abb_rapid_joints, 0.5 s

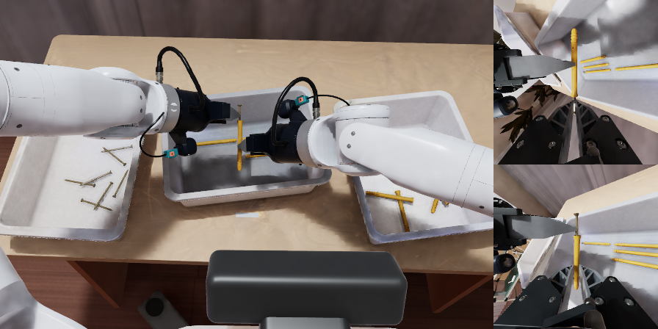R joints -26 -45 2 -101 117 21 -16, 449 43 133, 35 70 -62, 40 -71 -58, 7. L joints -26 -55 65 -96 35 -2 21, 501 58 169, 39 -71 -59, 40 71 -59, 3. Camera -10 32 835, 51 1 -86, 1 -100 0
T_ROB_R: MoveAbsJ [-26.3,-45.3,1.9,-101.3,116.7,20.8,-16.2], vmax, fine, tool0;
T_ROB_R: g_MoveTo 6.7;
T_ROB_L: MoveAbsJ [-26.1,-54.8,64.5,-96.5,35.3,-1.9,20.7], vmax, fine, tool0;
T_ROB_L: g_MoveTo 3.0;

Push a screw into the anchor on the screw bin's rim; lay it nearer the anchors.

T_ROB_R: g_MoveTo 0.0;
T_ROB_L: MoveAbsJ [-26.0,-54.6,64.8,-97.1,35.5,-1.4,20.6], vmax, fine, tool0;
T_ROB_L: g_MoveTo 16.6;
